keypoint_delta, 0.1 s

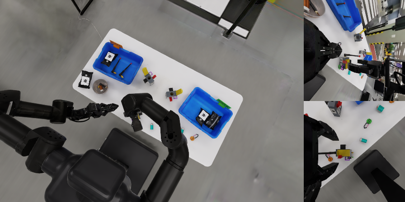R -114 1039 105, -1 100 -1, -94 -1 -33, 89. L -242 1023 144, 80 54 27, 33 -1 -94, 0. Camera 1152, 0 98 17, 100 0 0

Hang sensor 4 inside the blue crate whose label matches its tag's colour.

R501510501506500502498501499 L500500500500501499500501499
